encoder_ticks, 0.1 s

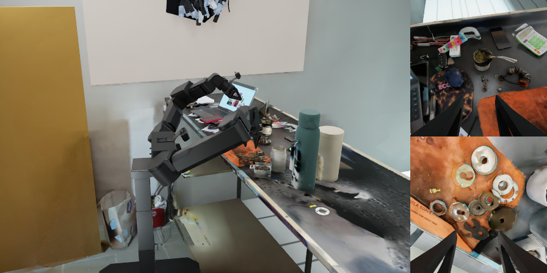R joints -126 23 102 -95 -120 -18 87, 526 -50 81, 8 4 -100, 78 -63 4, 52. L joints 137 -59 -95 108 93 48 -81, 544 318 224, 77 0 -64, 0 -100 0, 40. Torso joints 120. Base. Camera 79 -1732 756, 12 93 -34, 99 -13 0
610,2311,3208,968,678,1848,3037,52,3607,1373,973,3273,3107,2595,1130,40,120,0,0,2048

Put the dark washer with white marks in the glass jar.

622,2314,3209,968,681,1950,3032,54,3607,1373,973,3273,3107,2595,1130,39,120,0,0,2048
